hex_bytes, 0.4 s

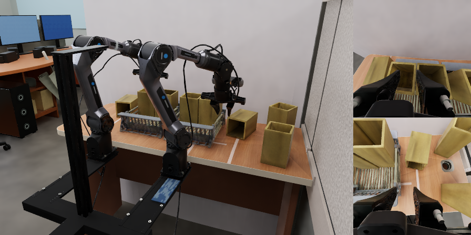R 187 362 1001, 18 91 39, 90 1 -43, 38. L -110 313 1282, 14 72 68, 96 6 -26, 38. Camera 515, 0 36 93, 100 0 0

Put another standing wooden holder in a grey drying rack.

7CDA4C7C17DF80A84A9E87945AE84A89A8F47F39E9
